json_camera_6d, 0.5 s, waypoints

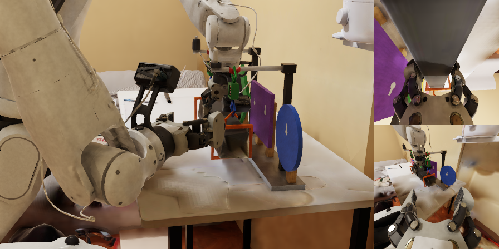R 20 -7 809, 55 -31 77, 83 15 -53, 100. L 89 -14 1237, -4 89 45, -99 2 -14, 68. Camera 445, 0 -96 -29
{"right": {"position": [0.020, -0.007, 0.809], "rotation": [-0.055, -0.938, -0.342, 0.834, 0.145, -0.532], "gripper": 0.100}, "left": {"position": [0.089, -0.014, 1.237], "rotation": [0.131, 0.455, -0.881, -0.990, 0.022, -0.136], "gripper": 0.068}}

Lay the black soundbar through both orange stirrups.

{"right": {"position": [0.020, -0.007, 0.809], "rotation": [-0.055, -0.938, -0.342, 0.834, 0.145, -0.533], "gripper": 0.100}, "left": {"position": [0.090, -0.004, 1.230], "rotation": [0.130, 0.456, -0.880, -0.990, 0.019, -0.137], "gripper": 0.027}}
